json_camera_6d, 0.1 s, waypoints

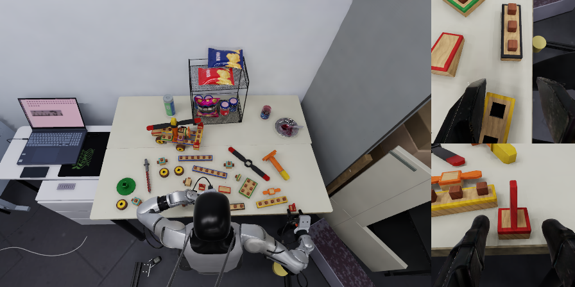R 389 339 1142, -4 -64 77, 100 1 6, 45. L -2 287 1110, 72 33 62, 12 81 -57, 45. Camera 1169, 2 -53 -85
{"right": {"position": [0.389, 0.339, 1.142], "rotation": [0.044, -0.767, -0.640, 0.998, 0.010, 0.057], "gripper": 0.045}, "left": {"position": [-0.002, 0.287, 1.110], "rotation": [0.689, -0.479, -0.544, 0.117, 0.814, -0.569], "gripper": 0.045}}

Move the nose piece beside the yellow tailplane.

{"right": {"position": [0.376, 0.331, 1.122], "rotation": [0.030, -0.756, -0.654, 0.999, -0.007, 0.054], "gripper": 0.046}, "left": {"position": [-0.036, 0.283, 1.101], "rotation": [0.704, -0.427, -0.567, 0.094, 0.848, -0.522], "gripper": 0.045}}
